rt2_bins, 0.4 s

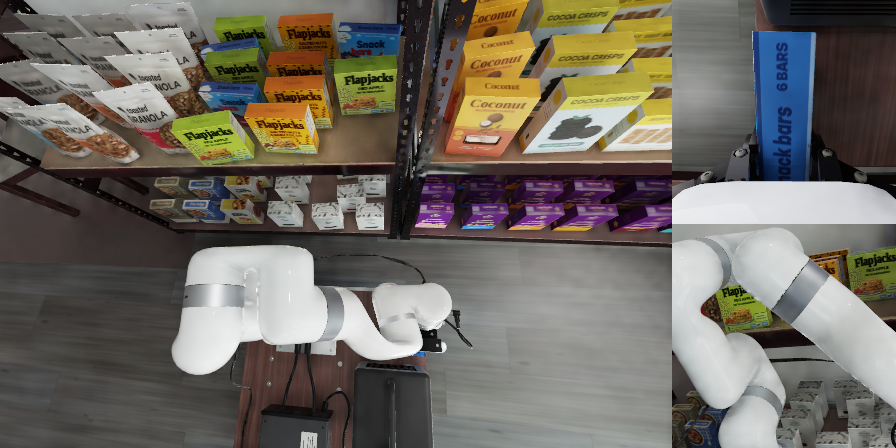R 6 -347 429, -14 1 -99, 0 100 1, 34. Camera 0 -250 1346, 32 16 -93, 5 -99 -15

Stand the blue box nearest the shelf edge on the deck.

0 128 128 127 128 128 128 90
